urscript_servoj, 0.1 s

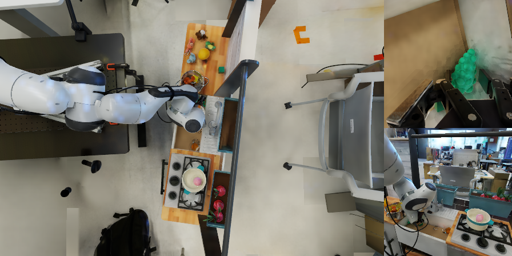R joints -17 93 17 -53 18 144 -1, 706 7 -69, 11 45 -89, 49 75 44, 44. Camera 660 -190 1092, 0 4 -100, 100 -2 0
servoj([-0.2908, 1.6178, 0.3023, -0.9184, 0.3142, 2.5048, -0.0119])
rq_move(123)

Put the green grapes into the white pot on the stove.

servoj([-0.2854, 1.6250, 0.2930, -0.9038, 0.3059, 2.5010, -0.0033])
rq_move(122)
